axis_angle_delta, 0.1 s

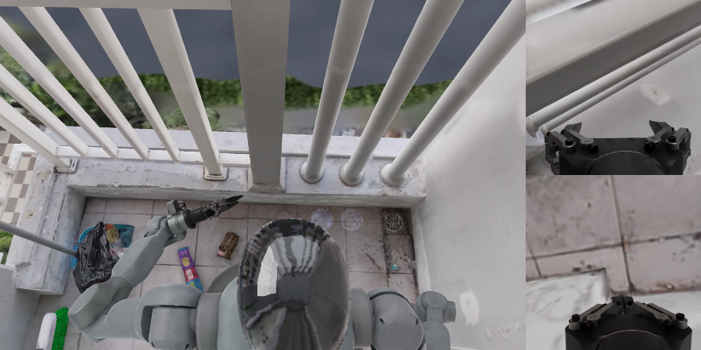R -22 -498 121, -20 -18 -96, 97 -19 -16, 0. L 368 128 396, 29 -92 26, -50 9 86, 96. Camera -4 30 1555, 37 2 -93, 1 -100 -1

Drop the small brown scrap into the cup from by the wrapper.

right position: 0.4 2.0 -3.0; rotation: 0.91 -0.41 -0.01 3.3; gripper: 1.6
left position: 0.0 0.0 0.0
